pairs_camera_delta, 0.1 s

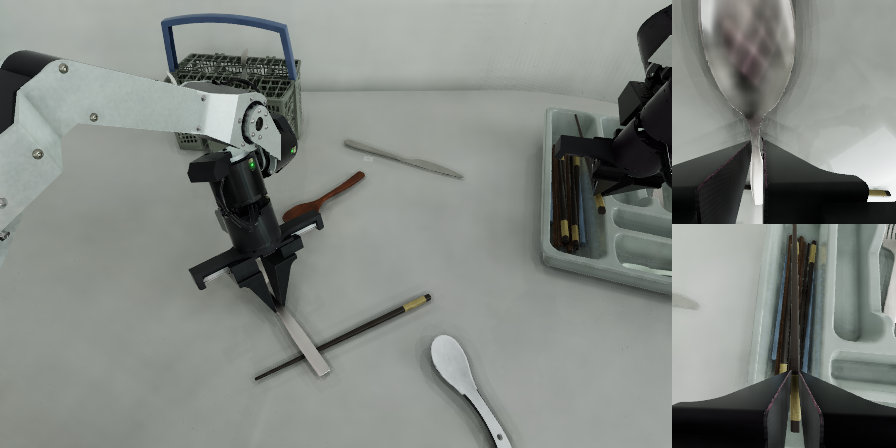R 348 -45 557, 9 39 92, 97 17 -17, 7. L -77 99 533, 22 87 45, 81 -42 41, 5. Camera 467, 0 -70 -72

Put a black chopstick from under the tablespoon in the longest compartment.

R: position x=+3 y=+16 z=+29 rotation rx=+0.7 ry=+2.8 rz=+2.9 grip=-7 | L: position x=+0 y=+0 z=+0 grip=-5
